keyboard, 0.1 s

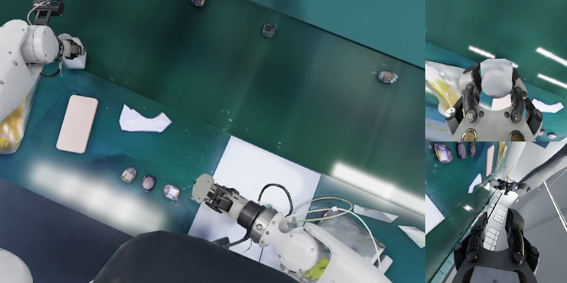R -23 851 119, -80 26 54, -40 -91 -14, 40. L -386 972 501, 1 91 41, 100 0 -1, 61. Camera 1047, 0 97 25, 100 0 0

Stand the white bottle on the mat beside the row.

L> d6 r15 s16 e1 x40
